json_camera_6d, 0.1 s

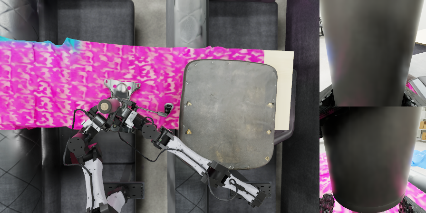R -185 -5 1032, -83 -55 -7, 55 -83 -1, 66. L -172 -8 940, 66 -75 -4, 75 66 5, 49. Camera 1211, 4 4 -100
{"right": {"position": [-0.185, -0.005, 1.032], "rotation": [0.050, 0.045, -0.998, 0.554, -0.832, -0.010], "gripper": 0.066}, "left": {"position": [-0.172, -0.008, 0.940], "rotation": [0.007, 0.063, -0.998, 0.749, 0.661, 0.047], "gripper": 0.049}}

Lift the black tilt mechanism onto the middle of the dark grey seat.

{"right": {"position": [-0.184, -0.007, 1.042], "rotation": [0.014, 0.022, -1.000, 0.560, -0.828, -0.010], "gripper": 0.066}, "left": {"position": [-0.174, -0.010, 0.940], "rotation": [0.009, 0.067, -0.998, 0.759, 0.649, 0.050], "gripper": 0.006}}
